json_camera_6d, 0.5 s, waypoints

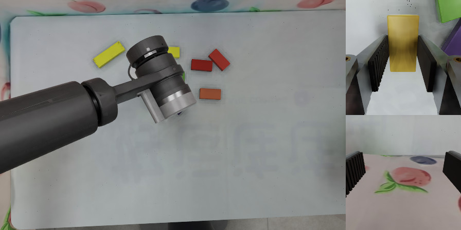R 465 -52 427, -1 2 100, -5 -100 2, 75. L -48 -67 677, -4 5 100, 95 31 2, 29. Camera 737, 3 -5 -100
{"right": {"position": [0.465, -0.052, 0.427], "rotation": [-0.999, 0.046, -0.009, -0.046, -0.999, 0.022], "gripper": 0.075}, "left": {"position": [-0.048, -0.067, 0.677], "rotation": [0.313, -0.948, 0.062, 0.949, 0.315, 0.023], "gripper": 0.029}}

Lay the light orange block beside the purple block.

{"right": {"position": [0.465, -0.052, 0.427], "rotation": [-0.999, 0.047, -0.009, -0.047, -0.999, 0.023], "gripper": 0.075}, "left": {"position": [-0.052, -0.040, 0.676], "rotation": [0.893, -0.447, 0.059, 0.449, 0.893, -0.037], "gripper": 0.025}}
